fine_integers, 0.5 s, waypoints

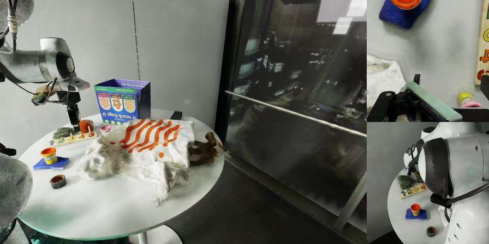R 427 320 120, 2 1 -100, 61 80 2, 80. Camera -23 -373 497, 82 36 -44, 41 -91 2
42705,32017,12015,9994,29637,189,8048

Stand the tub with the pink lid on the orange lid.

55533,30496,8771,9631,29907,-19,8017
